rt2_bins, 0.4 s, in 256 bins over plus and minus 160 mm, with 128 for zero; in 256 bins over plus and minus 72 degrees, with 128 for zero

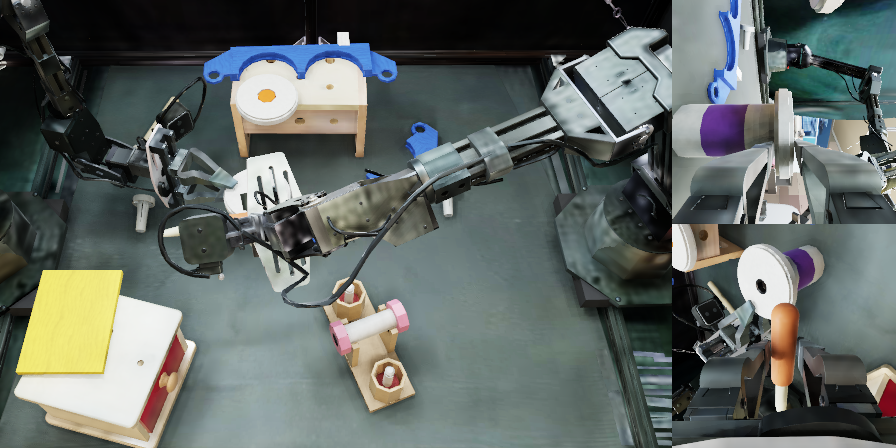R -47 68 179, 53 40 -75, -76 -17 -63, 20. L 58 115 104, -26 -97 1, 0 1 100, 16. Camera -500 -11 857, 55 -3 -84, -2 -100 2

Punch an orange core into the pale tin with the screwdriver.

0 122 129 106 140 157 100 237 128 128 128 128 128 128 255
